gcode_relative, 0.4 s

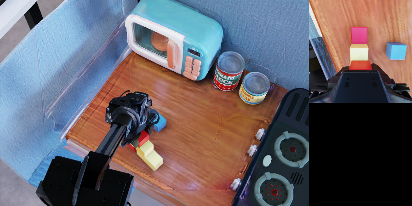R 248 90 81, 2 1 -100, 98 -21 1, 29. Camera -14 -125 870, 39 26 -88, 55 -83 0

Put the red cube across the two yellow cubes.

G91 G1 X0.8 Y-0.4 Z1.6 A-0.1 B-0.9 C0.3 S18.9
